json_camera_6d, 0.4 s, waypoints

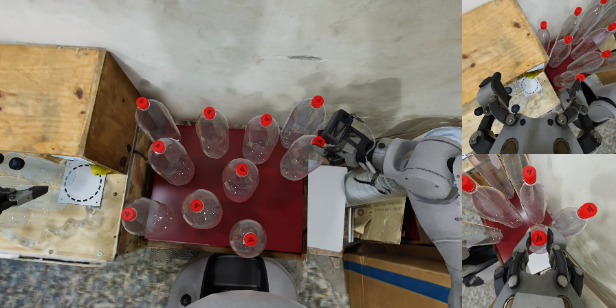R 220 -32 685, -64 -23 73, 54 -81 22, 31. L -398 27 520, 42 -45 79, 84 52 -15, 121. Camera 974, 0 -27 -96
{"right": {"position": [0.220, -0.032, 0.685], "rotation": [-0.544, -0.537, -0.645, 0.539, -0.812, 0.222], "gripper": 0.031}, "left": {"position": [-0.398, 0.027, 0.520], "rotation": [0.343, -0.728, -0.593, 0.839, 0.521, -0.154], "gripper": 0.121}}

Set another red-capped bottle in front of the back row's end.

{"right": {"position": [0.219, -0.032, 0.686], "rotation": [-0.542, -0.536, -0.647, 0.537, -0.814, 0.223], "gripper": 0.062}, "left": {"position": [-0.398, 0.027, 0.520], "rotation": [0.343, -0.728, -0.594, 0.839, 0.522, -0.154], "gripper": 0.121}}
